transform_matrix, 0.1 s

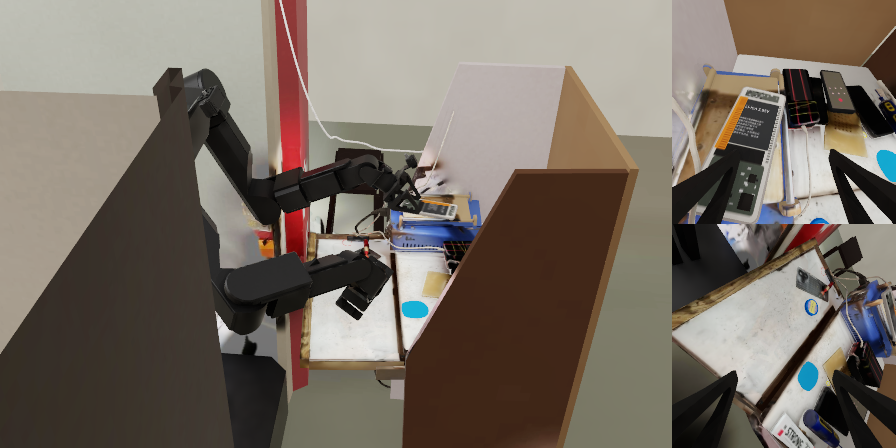R 463 -155 178, -12 67 -73, 53 67 53, 96. L 588 216 198, 82 -8 -57, -1 -99 13, 88. Camera 533 -1490 1285, -8 82 -56, 100 10 0
right matrix: -0.841 0.528 -0.117 0.463 0.325 0.666 0.671 -0.155 0.433 0.526 -0.732 0.178; gripper: 0.096
left matrix: 0.575 -0.007 0.818 0.588 0.102 -0.991 -0.081 0.216 0.812 0.130 -0.569 0.198; gripper: 0.088

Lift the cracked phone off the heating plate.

left matrix: 0.568 -0.043 0.822 0.594 0.057 -0.994 -0.092 0.236 0.821 0.099 -0.562 0.199
